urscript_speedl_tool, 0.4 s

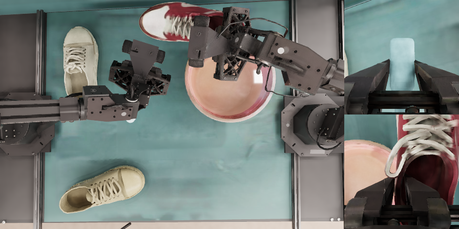R 108 621 197, -30 89 33, 9 -32 94, 11. L -77 714 163, 6 78 63, 96 12 -24, 31. Camera 854, 0 100 3, 100 0 0

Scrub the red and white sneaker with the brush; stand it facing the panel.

speedl(in_tool([-0.066, -0.043, -0.089, -0.20, 0.02, -0.12]), a=5) # right
rq_move(255) # right
speedl(in_tool([0.029, -0.003, -0.003, -0.14, -0.13, 0.22]), a=5) # left
rq_move(255) # left
